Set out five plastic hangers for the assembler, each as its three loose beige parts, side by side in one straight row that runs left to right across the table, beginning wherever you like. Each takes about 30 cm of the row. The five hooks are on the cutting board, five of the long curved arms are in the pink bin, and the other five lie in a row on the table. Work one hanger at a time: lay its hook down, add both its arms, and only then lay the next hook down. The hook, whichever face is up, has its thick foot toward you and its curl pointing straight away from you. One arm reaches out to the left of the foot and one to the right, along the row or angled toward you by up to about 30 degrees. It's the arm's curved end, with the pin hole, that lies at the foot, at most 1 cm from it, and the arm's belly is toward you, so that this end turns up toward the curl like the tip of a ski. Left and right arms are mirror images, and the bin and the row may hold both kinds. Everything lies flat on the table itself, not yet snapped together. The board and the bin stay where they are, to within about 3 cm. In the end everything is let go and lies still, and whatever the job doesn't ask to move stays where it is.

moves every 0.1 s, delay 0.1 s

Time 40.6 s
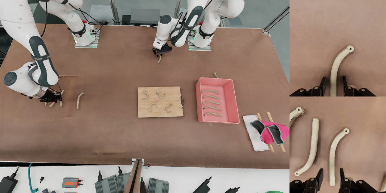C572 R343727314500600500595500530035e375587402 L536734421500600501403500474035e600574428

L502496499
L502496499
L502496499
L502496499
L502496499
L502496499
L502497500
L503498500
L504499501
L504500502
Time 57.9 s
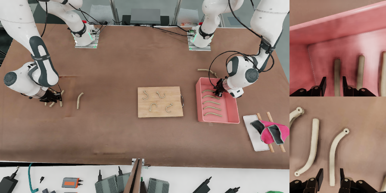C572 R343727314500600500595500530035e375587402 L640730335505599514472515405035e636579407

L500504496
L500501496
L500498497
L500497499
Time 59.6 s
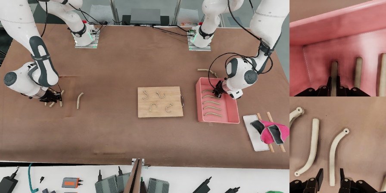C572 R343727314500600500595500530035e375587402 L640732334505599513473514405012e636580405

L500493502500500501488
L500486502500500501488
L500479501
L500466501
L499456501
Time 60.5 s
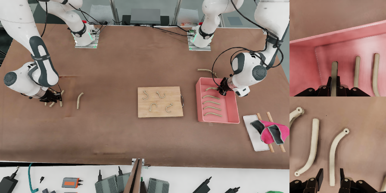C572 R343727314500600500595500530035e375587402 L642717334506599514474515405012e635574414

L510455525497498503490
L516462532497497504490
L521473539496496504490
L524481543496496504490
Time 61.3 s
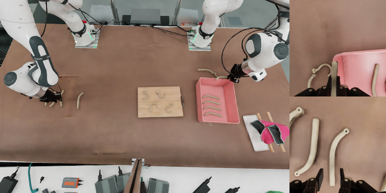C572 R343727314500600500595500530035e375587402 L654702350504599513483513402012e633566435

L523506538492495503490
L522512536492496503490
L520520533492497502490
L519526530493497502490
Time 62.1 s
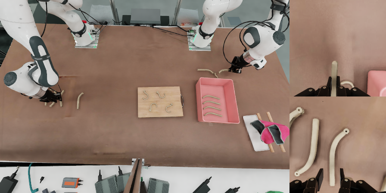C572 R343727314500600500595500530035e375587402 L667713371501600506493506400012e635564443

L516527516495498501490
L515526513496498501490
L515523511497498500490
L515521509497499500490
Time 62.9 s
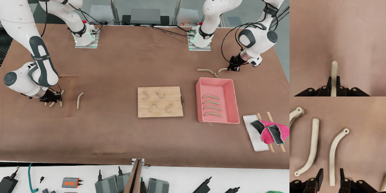C572 R343727314500600500595500530035e375587402 L673724380500600503499503400012e639566437

L509513504
L509513503
L509512503
L508512503
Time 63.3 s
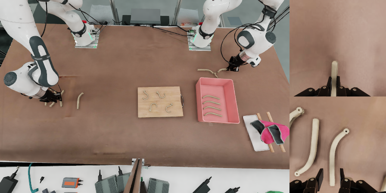C572 R343727314500600500595500530035e375587402 L674727381500600503499503400012e641567435

L508511503
L508509503
L507507502
L507506501
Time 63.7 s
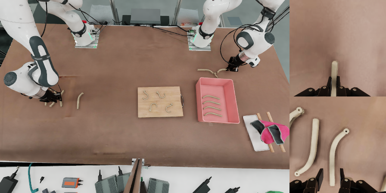C572 R343727314500600500595500530035e375587402 L674729381500600503499503400012e641567433

L507505501
L507504501
L507504501
L505504501
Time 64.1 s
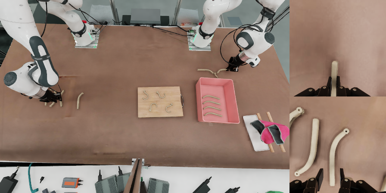C572 R343727314500600500595500530035e375587402 L675729381500600502499502400012e642567432

L502504501
L500502500
L498501499
L498499498
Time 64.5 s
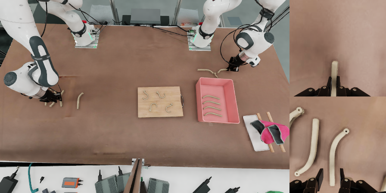C572 R343727314500600500595500530035e375587402 L677730382501600501499501400012e643568431

L499499499
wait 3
L499499500
L498500500499499500490
L497501500
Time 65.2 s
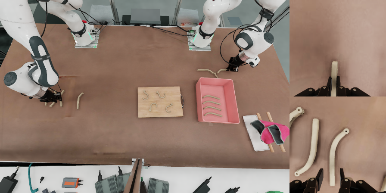C572 R343727314500600500595500530035e375587402 L676730382500600501499501400012e643568431

L497502501
L497503502
L498504502
L499504502
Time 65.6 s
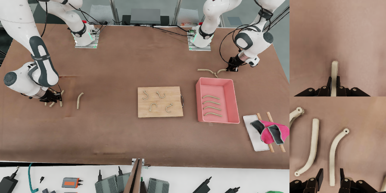C572 R343727314500600500595500530035e375587402 L676730381500600500500500400012e642568431

L499504501
L499503501
L500503501
L500503501
L500503501
L500502501
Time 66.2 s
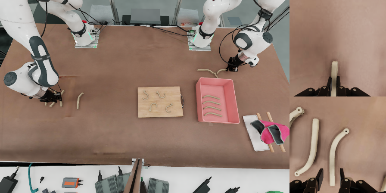C572 R343727314500600500595500530035e375587402 L675731382500600500499500400012e642568430

hold
hold
hold
hold
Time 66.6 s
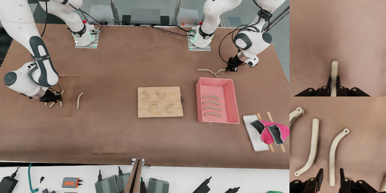C572 R343727314500600500595500530035e375587402 L675731382500600500499500400012e643568430

hold
L500500499500500500529
L500500499500500500529
L500499499500500500529
L500497499500500500517
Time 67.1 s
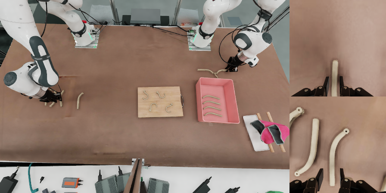C572 R343727314500600500595500530035e375587402 L675731382500600500499500400030e643568430

L500494499500500500505
L500492499
L496486497500502500500
L492481495500504500500
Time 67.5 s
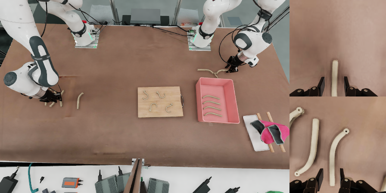C572 R343727314500600500595500530035e375587402 L675731382500600500499500400041e642568430

L484473490500508500500
L475466486500511501500
L467462482500514501500
L462459480500516501500
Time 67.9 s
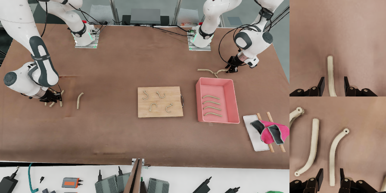C572 R343727314500600500595500530035e375587402 L672728379500600500490500400041e640567433

L461459480501518500500
L462460481501518500500
L464461482501519499500
L466462482501519499500
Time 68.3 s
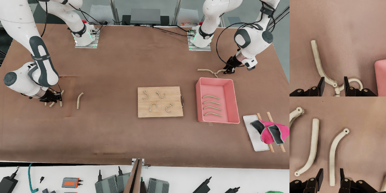C572 R343727314500600500595500530035e375587402 L661719372500600499473499404041e635565441

L467462483501520499500
L467462483501520499500
L467463483501520499500
L466464482501520499500
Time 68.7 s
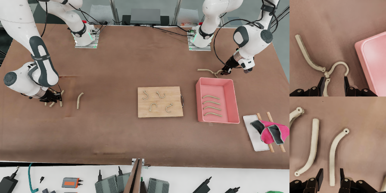C572 R343727314500600500595500530035e375587402 L651712366499600499455499410041e631564447

L465469481501521499500
L463474481501522499500
L462481480501522499500
L461486480502522499500
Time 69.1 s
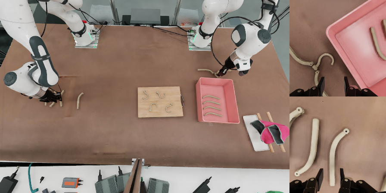C572 R343727314500600500595500530035e375587402 L640705359500600499438499422041e629564449

L461490478502523499500
L461494477503523499500
L461497475503523499500
L461500474503523499500
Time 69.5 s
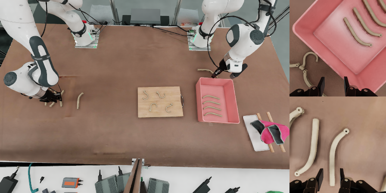C572 R343727314500600500595500530035e375587402 L628702353500600497421498438041e628564447

L461500473503523499500
L462500472504523499500
L462500472504523498500
L463499472503523498500
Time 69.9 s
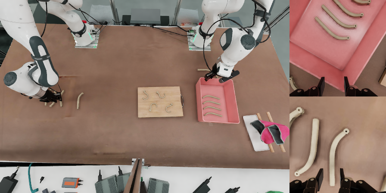C572 R343727314500600500595500530035e375587402 L615703346498600497409497458041e627565441

L463499471503523497500
L463499472503523497500
L463500472503523497500
L463500471503523497500
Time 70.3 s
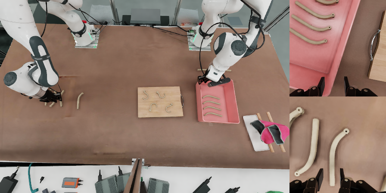C572 R343727314500600500595500530035e375587402 L603703339498600498402498480041e625566433

L464504471502523497500
L465507471502522497500
L466513472502522497500
L466516472503521497500
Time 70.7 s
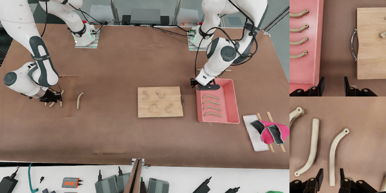C572 R343727314500600500595500530035e375587402 L591704332497600498400498503041e623569425

L467518472502521497500
L467519471502521497500
L467519471502521496500
L467519471502521496500
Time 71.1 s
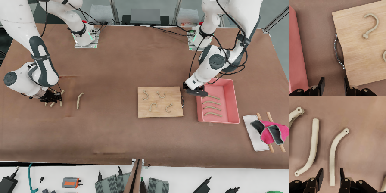C572 R343727314500600500595500530035e375587402 L580710326497600499403497524041e621575414

L466519470501521496500
L466519470501521496500
L468518470501520496500
L472516472501519496500
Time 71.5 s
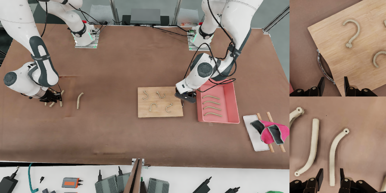C572 R343727314500600500595500530035e375587402 L568716319497600499410498544041e617581405

L479512476501515496500
L484510479501513496500
L488507481501510496500
L490505483500509496500
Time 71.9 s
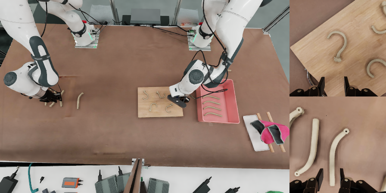C572 R343727314500600500595500530035e375587402 L560720314496600500418497557041e614588398

L492504485500508496500
L495502488500506495500
L497502489500506495500
L497501490500505495500
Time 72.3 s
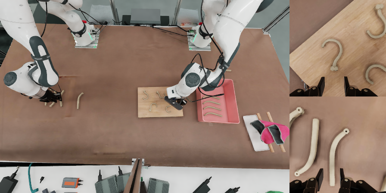C572 R343727314500600500595500530035e375587402 L557722311496600500422497562041e613591395

L497501490500505495500
L497501489500505495500
L499501490500505496500
L501500491500503496500
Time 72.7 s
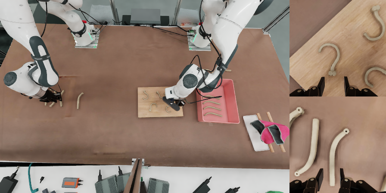C572 R343727314500600500595500530035e375587402 L554723310496600500425497566041e612593394

L503499493500502496500
L504498494500501495500
L505497494500501495500
L505497495500501495500
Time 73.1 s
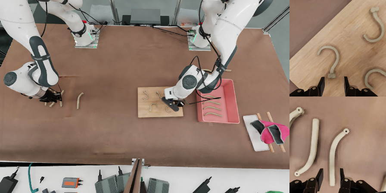C572 R343727314500600500595500530035e375587402 L554724309496600500426497567041e612594393

L503497495500500496500
L502499496
L501501498
L501502499
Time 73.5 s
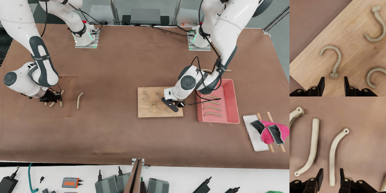C572 R343727314500600500595500530035e375587402 L554723308499600500427499568041e611594393

L502502500
L502500500
hold
hold
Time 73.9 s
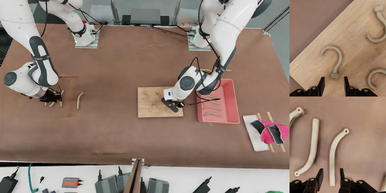C572 R343727314500600500595500530035e375587402 L555724308500600500426500567041e611595393

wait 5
L500502500
L498505499
L498508499
L498511499
L498511499
L498512498
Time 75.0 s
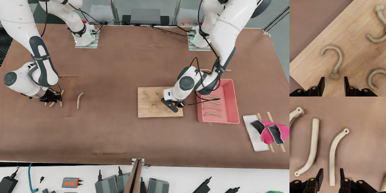C572 R343727314500600500595500530035e375587402 L555724308501600500426500567041e610595393

L497513497
L497512496
L496512496
L496511495
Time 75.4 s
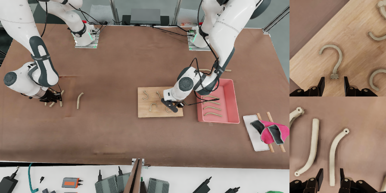C572 R343727314500600500595500530035e375587402 L555726309502600501426500567041e610596392

L496510495
L496509495
L495507495
L495506495
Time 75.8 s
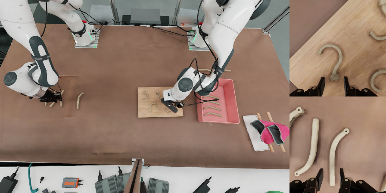C572 R343727314500600500595500530035e375587402 L555728309502600502426500567041e610597392

L495505495
L496505495
L497505495
L498505497
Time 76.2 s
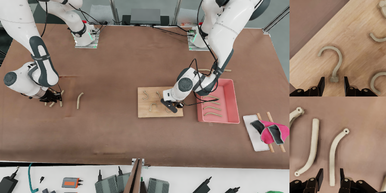C572 R343727314500600500595500530035e375587402 L555728308501600501426500567041e610597391

L499503498
hold
hold
L500498500
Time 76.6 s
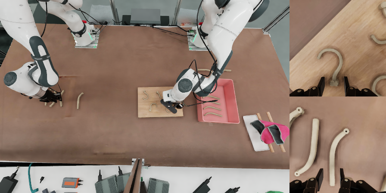C572 R343727314500600500595500530035e375587402 L554730308500600500426500567041e610598390

L500498501
L501498501
L501499501
L501499502
L501499502
L501499502
L501499502
L501499502500500500460
L501499502500500500460
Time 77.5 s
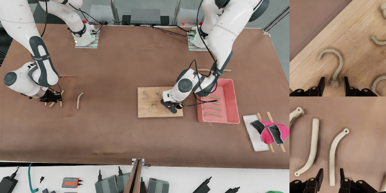C572 R343727314500600500595500530035e375587402 L554730307500600500426500567040e610598390

L501499502500500500461
L501499502500500500478
L501496502500500500483
L501493502500500500483
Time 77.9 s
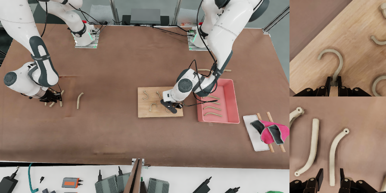C572 R343727314500600500595500530035e375587402 L554730307500600500426500567017e610598391

L501487505500500500483
L502481508500499500490
L505478520501496500490
L509478533501494500490
L512482546502492500490
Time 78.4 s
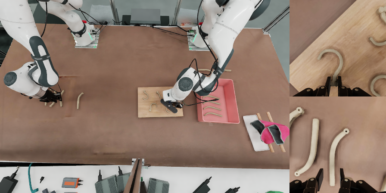C572 R343727314500600500595500530035e375587402 L554727308500600499425501566017e610596392

L514485553502491501490
L515489556501490502490
L515492557501489502490
L516493557501488502490
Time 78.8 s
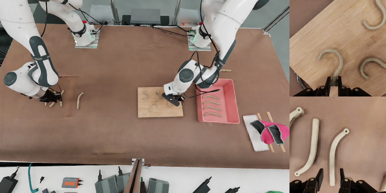C572 R343727314500600500595500530035e375587402 L557724319502600499420502560017e611589399

L515493556501488502490
L514493555500489502490
L514492555500489502490
L514492555500489502490
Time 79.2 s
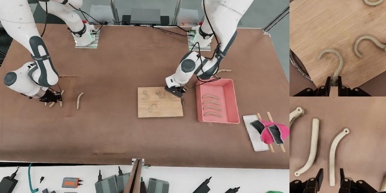C572 R343727314500600500595500530035e375587402 L561724334502600500414502551017e613582406

L514491554500488502490
L514491553500488502490
L513491553500488502490
L513491553499489502490
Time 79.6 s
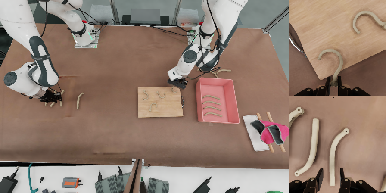C572 R343727314500600500595500530035e375587402 L565724348502600501409501542017e614576414

L513491552499489502490
L513493552499489501490
L513495549499489501490
L509494537498492501490
